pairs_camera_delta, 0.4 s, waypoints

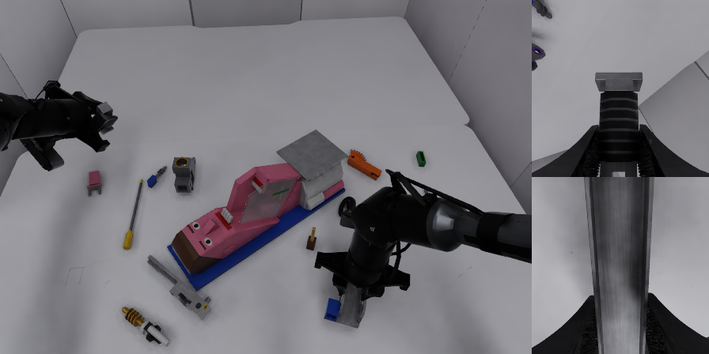R 150 194 635, -1 67 74, 96 22 -18, 30. L -305 -117 697, 29 -20 94, -64 -77 4, 24. Camera 688, 0 -64 -77

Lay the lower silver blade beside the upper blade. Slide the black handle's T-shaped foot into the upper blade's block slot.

R: position x=-67 y=-18 z=-26 rotation rx=+0.6 ry=-2.0 rz=-1.0 grip=-30 | L: position x=+44 y=+26 z=-118 rotation rx=+12.1 ry=-6.3 rz=+26.9 grip=-24
